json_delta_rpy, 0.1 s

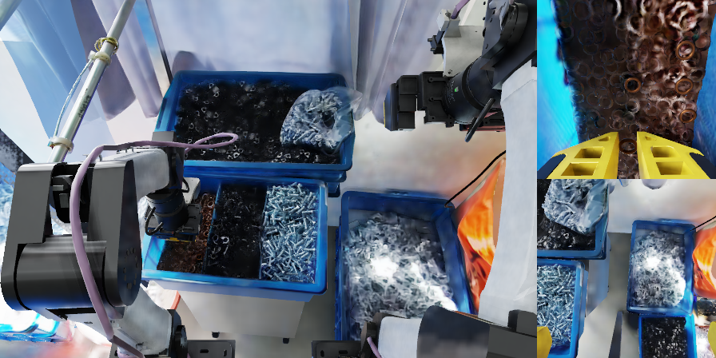R 272 -219 324, 48 -2 -87, 0 -100 2, 94. L 235 183 16, -1 0 -100, -7 -100 0, 12. Camera -87 9 710, 55 0 -83, 0 -100 0

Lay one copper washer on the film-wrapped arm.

{"left": {"position": {"x": 0.1, "y": 1.0, "z": 4.4}, "rotation": {"roll": 0.4, "pitch": 0.5, "yaw": -3.3}, "grip": 0.07}}
